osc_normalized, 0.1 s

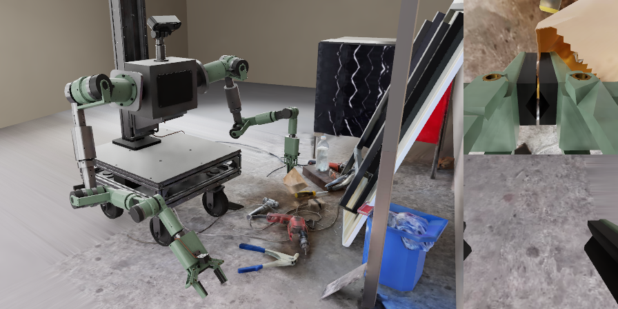R 735 -434 200, 74 0 -67, -1 -100 -1, 75. L 353 623 160, 6 -12 -99, 93 -36 10, 1. Base. Camera 1435 -1209 1028, -60 73 -34, 77 63 0

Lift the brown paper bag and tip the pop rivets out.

[0.000, 0.000, 0.000, 0.000, 0.000, 0.000, -1.00, 0.048, 0.014, 0.019, 0.002, -0.127, -0.022, 1.00, 0.000, 0.000, 0.000]
